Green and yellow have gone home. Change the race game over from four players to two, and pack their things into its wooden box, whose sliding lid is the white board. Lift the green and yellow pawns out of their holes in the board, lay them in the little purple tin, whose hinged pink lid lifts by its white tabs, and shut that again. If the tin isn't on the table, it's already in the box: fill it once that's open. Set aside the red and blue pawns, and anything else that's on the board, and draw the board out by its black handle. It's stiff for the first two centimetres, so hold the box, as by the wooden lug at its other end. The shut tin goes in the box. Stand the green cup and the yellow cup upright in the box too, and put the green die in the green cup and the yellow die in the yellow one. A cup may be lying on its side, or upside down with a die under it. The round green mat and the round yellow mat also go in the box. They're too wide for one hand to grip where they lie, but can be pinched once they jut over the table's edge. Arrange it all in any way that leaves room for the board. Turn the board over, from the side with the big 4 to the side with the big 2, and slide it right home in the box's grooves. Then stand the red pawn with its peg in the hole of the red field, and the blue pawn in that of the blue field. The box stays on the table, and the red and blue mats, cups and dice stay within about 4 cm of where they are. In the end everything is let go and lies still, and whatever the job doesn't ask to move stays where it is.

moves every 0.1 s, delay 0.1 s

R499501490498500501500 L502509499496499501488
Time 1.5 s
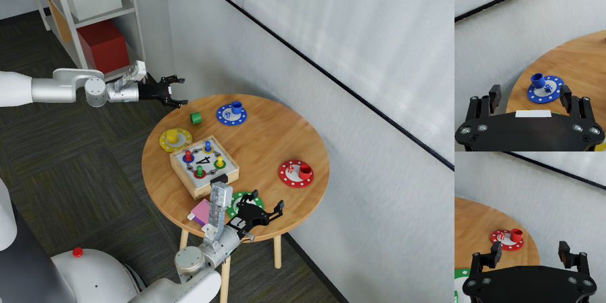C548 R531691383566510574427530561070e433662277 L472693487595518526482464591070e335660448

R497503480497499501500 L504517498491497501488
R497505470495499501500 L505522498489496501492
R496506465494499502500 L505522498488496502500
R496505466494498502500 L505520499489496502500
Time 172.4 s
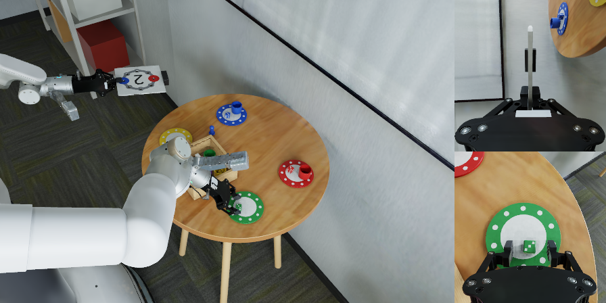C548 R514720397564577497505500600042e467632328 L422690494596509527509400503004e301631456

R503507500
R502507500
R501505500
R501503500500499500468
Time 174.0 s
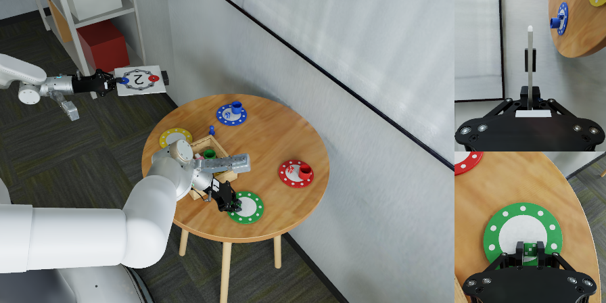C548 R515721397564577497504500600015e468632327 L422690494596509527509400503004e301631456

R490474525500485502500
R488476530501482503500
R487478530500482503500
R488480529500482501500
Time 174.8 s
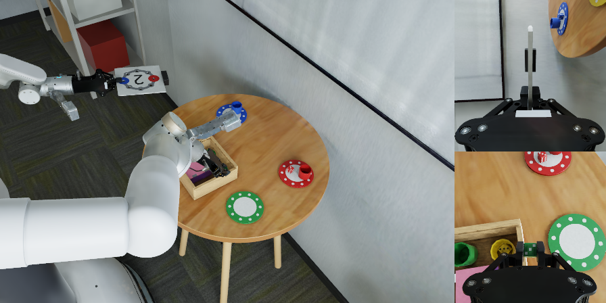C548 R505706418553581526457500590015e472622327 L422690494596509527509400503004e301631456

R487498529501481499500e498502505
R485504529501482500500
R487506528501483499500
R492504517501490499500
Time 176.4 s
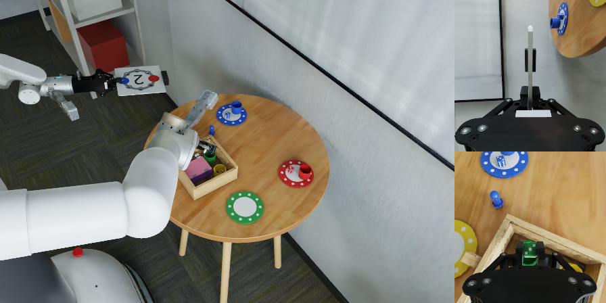C548 R494710442535577554416500554015e469622334 L422690494596509527509400503004e301631456

R499499503
R499499502
R498499502
R498499502
R499499502
hold
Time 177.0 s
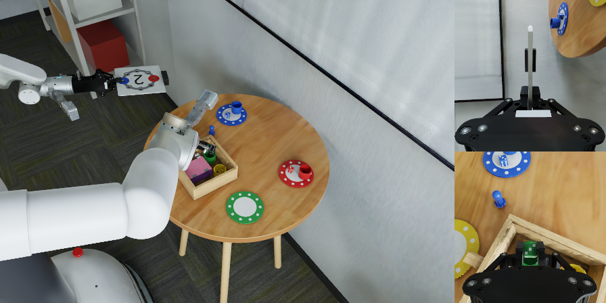C548 R493710443534577554416500554015e469623334 L422690494596509527509400503004e301631456

hold
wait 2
R500504500
R500507500
R500509499
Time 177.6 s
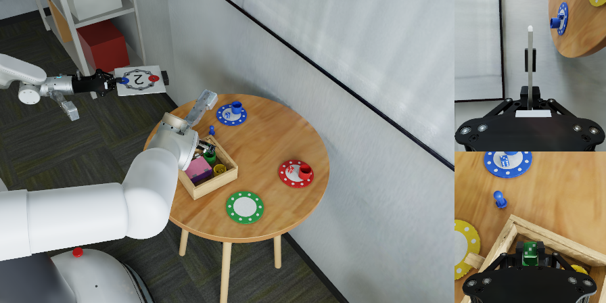C548 R493710443534577554416499554015e468623335 L422690494596509527509400503004e301631456

R500507499
R500507499
R500507500
R500508499
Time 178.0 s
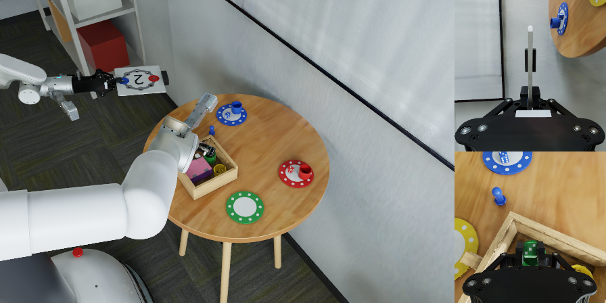C548 R493713443534577555416499554015e468625335 L422690494596509527509400503004e301631456

R500505499500500499514
R500503499500500499512
R500502499499500500508
hold
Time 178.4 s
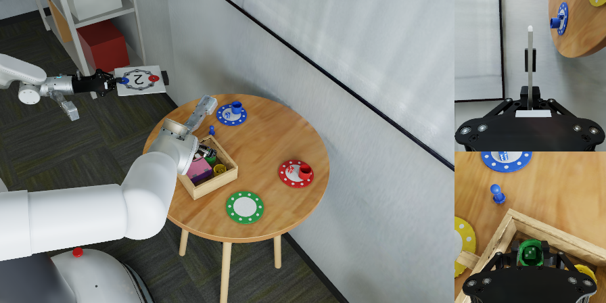C548 R493715443534576555416500554026e467626336 L422690494596509527509400503004e301631456

hold
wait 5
R499490497
R498480494
R512474486501500500519
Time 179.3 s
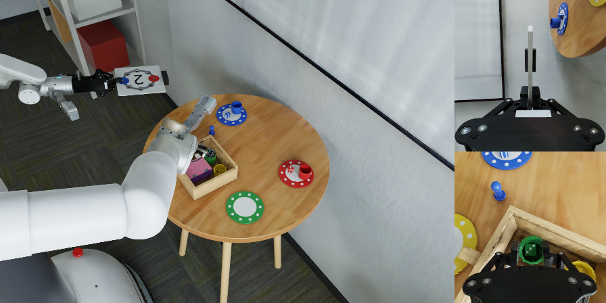C548 R492713442534577554416500554026e468624334 L422690494596509527509400503004e301631456

R526473478500501500519
R535483475500502500511
R532491479
R528498480499501500500
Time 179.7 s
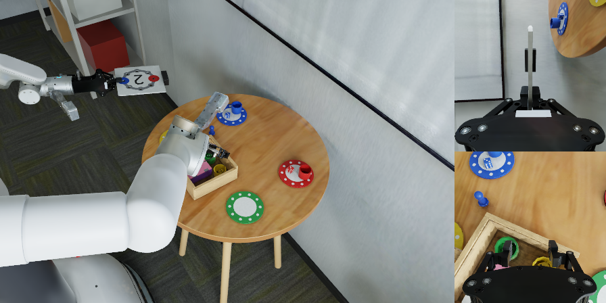C548 R501705434534577554416499554045e472619326 L422690494596509527509400503004e301631456

R530499479e503501484
R531499479500502500500e503502484
R530500478500503501500
R528504479
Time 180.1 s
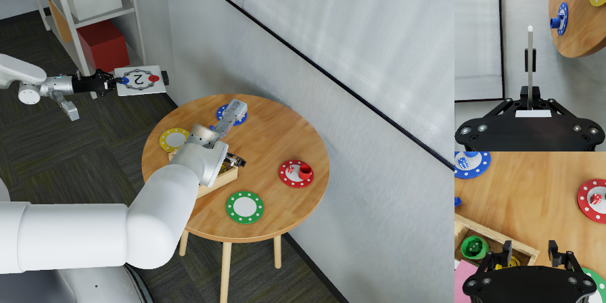C548 R513705426534578552417499555045e474618320 L422690494596509527509400503004e301631456

R530506479
R529507479499502500500
R523515482
R516521487
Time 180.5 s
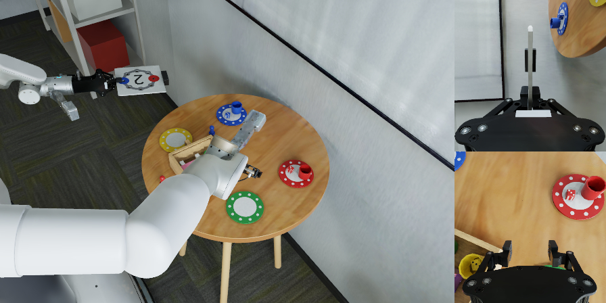C548 R524707418535578552417499556045e474618318 L422690494596509527509400503004e301631456

R511523490
R508519493
R505512496500501500500
R502511497
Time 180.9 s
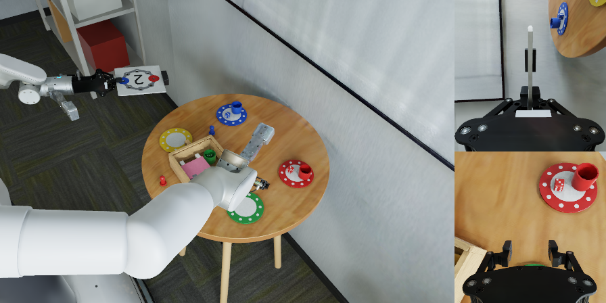C548 R528715414535579551418500557045e473622319 L422690494596509527509400503004e301631456

R500510499
R500511499
R500510499
R500509499
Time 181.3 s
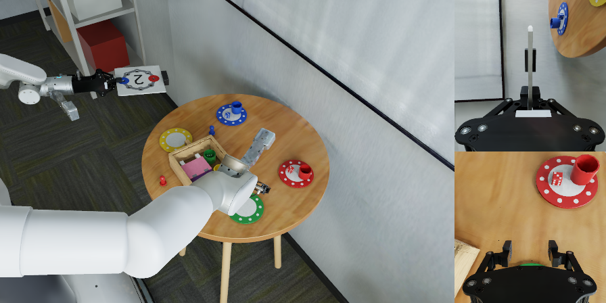C548 R529718414535579551418500558045e472624320 L422690494596509527509400503004e301631456

R500509499
R500508500
R500507500
R500504500
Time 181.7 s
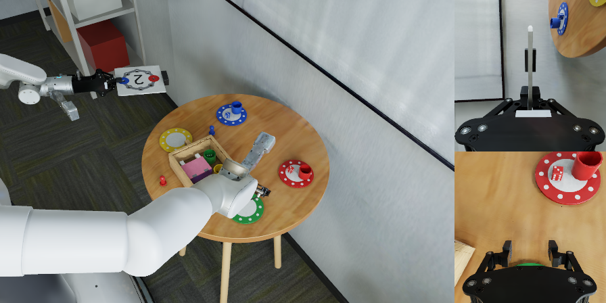C548 R529721414535579551418500558045e472625321 L422690494596509527509400503004e301631456

hold
hold
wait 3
R499503500
R499506500
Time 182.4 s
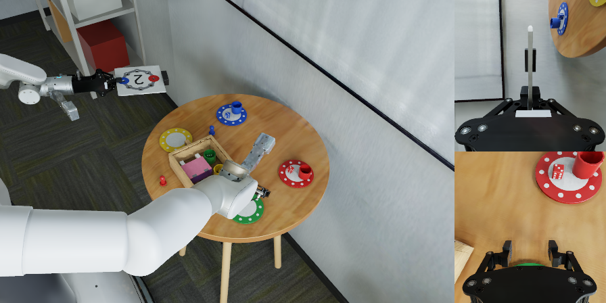C548 R529722414535579551418500558045e471626322 L422690494596509527509400503004e301631456

R499506500
R500505500
R501504500
R500504499
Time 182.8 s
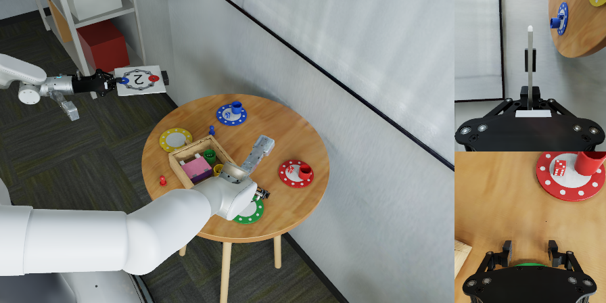C548 R529724414535579551418500558045e471627323 L422690494596509527509400503004e301631456

R500504499
R500504500
R500504500
R499505499
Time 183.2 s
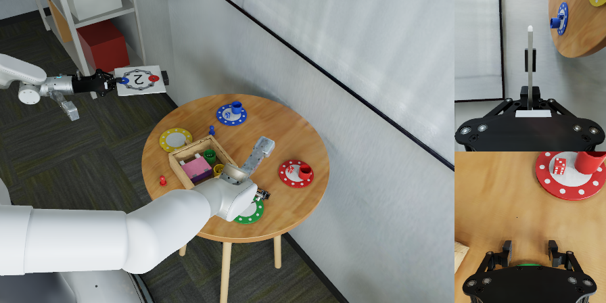C548 R530725414536578551418500558045e470628323 L422690494596509527509400503004e301631456

R500500500
R500500500
R500500500
R499499499
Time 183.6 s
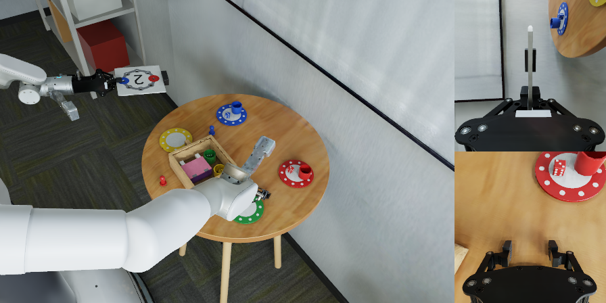C548 R530725414536578551418500558045e470628324 L422690494596509527509400503004e301631456

R499498499
R499498499
R501498499
R500499495
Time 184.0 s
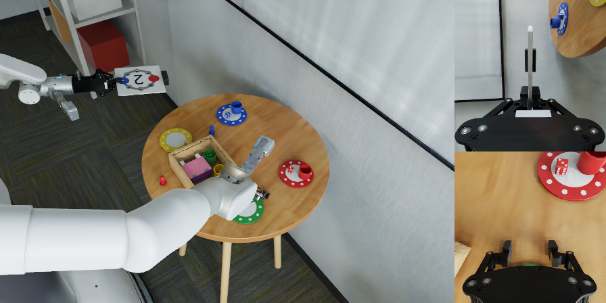C548 R529725414535579551418500557045e470628323 L422690494596509527509400503004e301631456

R498499491
R495499487
R492499486
R491500485
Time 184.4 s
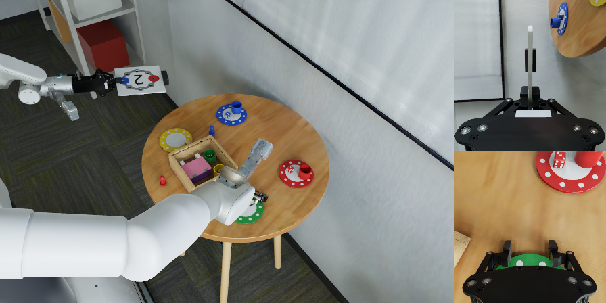C548 R527725411535579551418500557045e471627319 L422690494596509527509400503004e301631456

R491500485
R491499485
R491499485
R491500484
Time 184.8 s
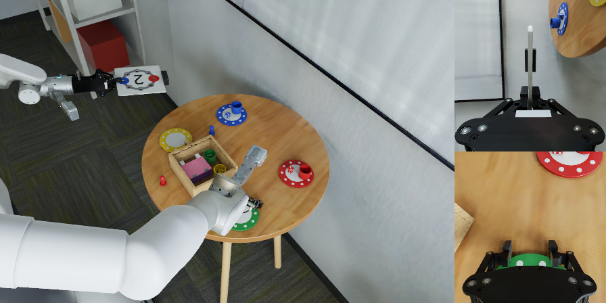C548 R523725405535578551418499557045e473626312 L422690494596509527509400503004e301631456

R491500484
R491500484
R491500485
R495500490
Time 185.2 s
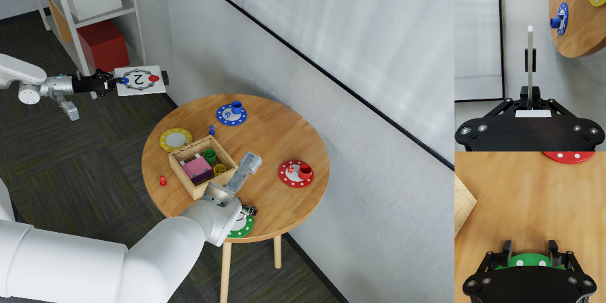C548 R519725400535578551418499557045e473624306 L422690494596509527509400503004e301631456

R495500491e499502488
R494500490e498502486
R494500490
R496500494
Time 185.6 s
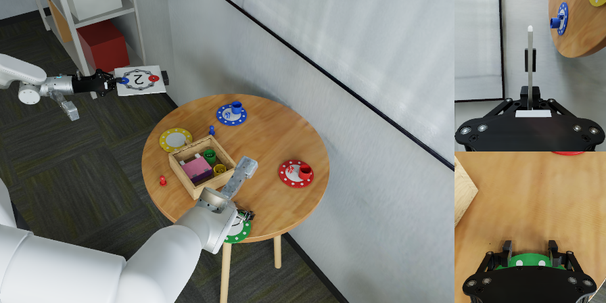C548 R517725396535578551418500557045e473624301 L422690494596509527509400503004e301631456

R497500495
R497500494
R497499493
R496500492
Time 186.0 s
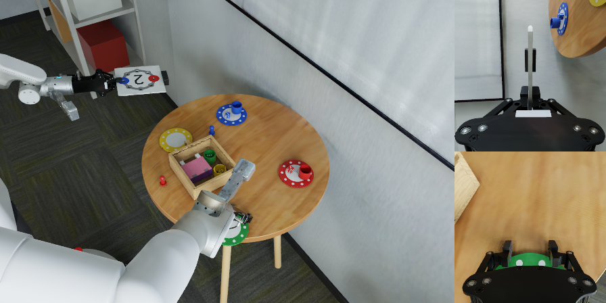C548 R516725394535578551418499557045e473624299 L422690494596509527509400503004e301631456

R496500493
R498500495
R500500498
hold
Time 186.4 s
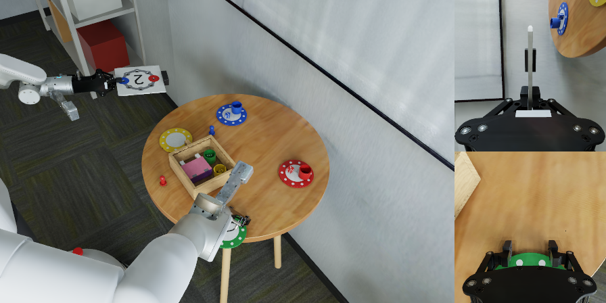C548 R514725393535579551418499557045e473624297 L422690494596509527509400503004e301631456

hold
R502490501501499498500
R504479503501498498500
R502480499502493493485
R500486494502488489485
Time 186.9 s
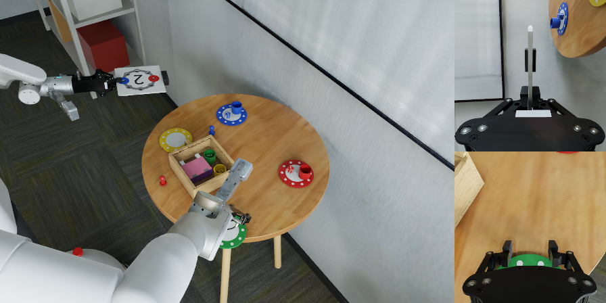C548 R515720393536577553416502554042e473622295 L422690494596509527509400503004e301631456

R495495488501487489491
R497495489502488488500
R496496489502488488500
R495497488501488488500
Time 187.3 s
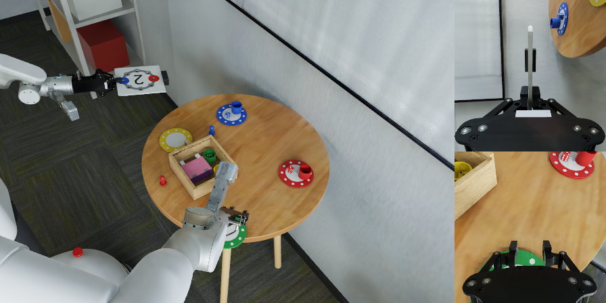C548 R514717390539568562409517538030e472619289 L422690494596509527509400503004e301631456

R496496488501488487500
R497496489502489487500
R497496488502489487500
R496497488501489486500
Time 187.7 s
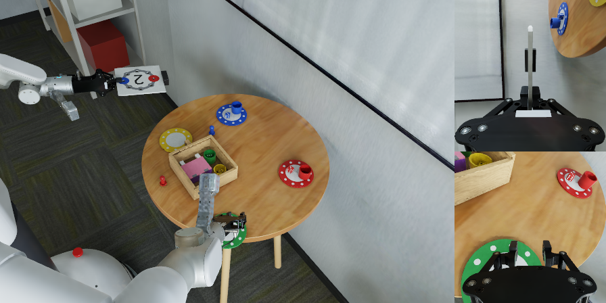C548 R512715386539559571409535522030e471619285 L422690494596509527509400503004e301631456

R496499487501490486500
R495500488501491486500e495505489
R497501486501491486500e494507490
R498500487502491486500
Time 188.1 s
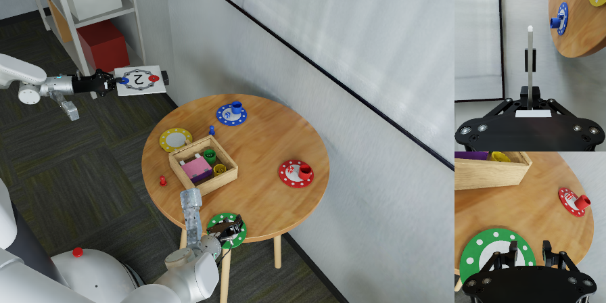C548 R510714382539548578416554508030e469619281 L422690494596509527509400503004e301631456

R499501487501492485500
R497503487501492485500
R497503487501493485500
R497504487501493485500
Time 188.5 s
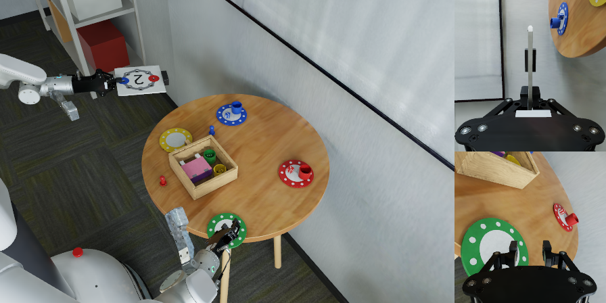C548 R508713377538537585430572500030e468622279 L422690494596509527509400503004e301631456

R496504488502493485500
R496504488501493484500e494513497
R495505489501493484500e494514497
R499503488502495484500
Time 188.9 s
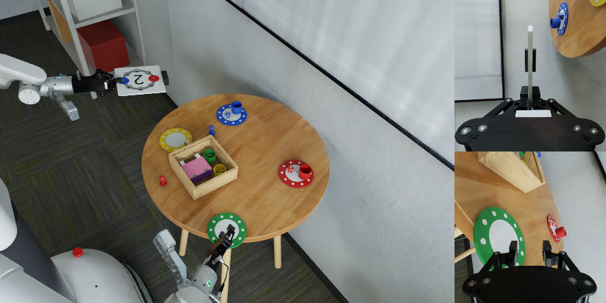C548 R506714373535526590450586494030e467625279 L422690494596509527509400503004e301631456

R498504488502495483500
R496505489502495483500
R496508489502495484500
R496508489502495483500
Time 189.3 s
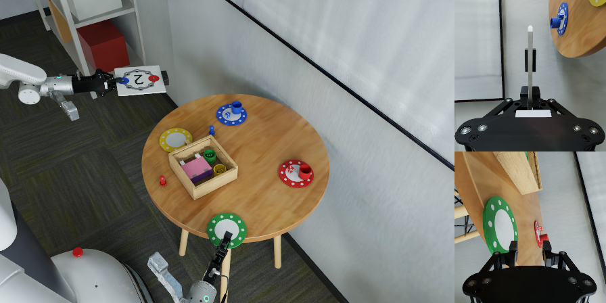C548 R505714368533514593474596495030e465631281 L422690494596509527509400503004e301631456

R496514491501496484500
R496518493501497487500e487529508
R496516495501497490500e486527506
R501512496501500495500
